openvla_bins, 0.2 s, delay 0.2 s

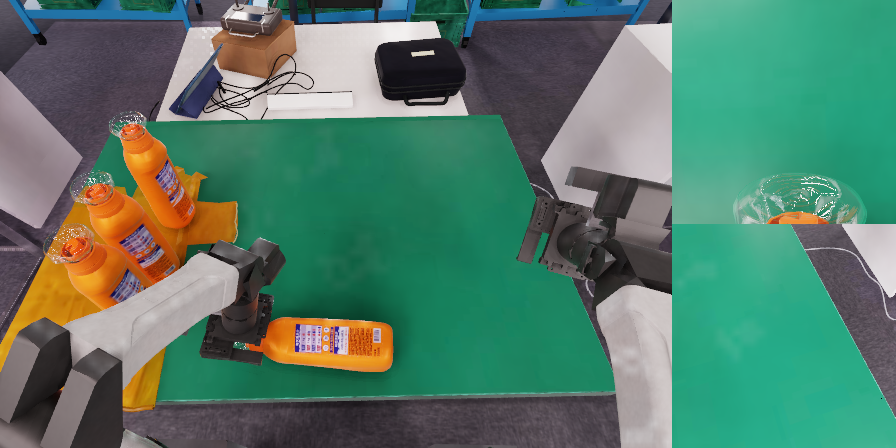R 350 54 599, 25 -16 96, 95 25 -20, 74. L -141 226 695, -21 63 75, 7 -76 65, 74. Camera 727, -1 -58 -81

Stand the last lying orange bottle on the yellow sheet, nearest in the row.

128 128 128 128 128 128 255 129 125 128 130 129 127 255
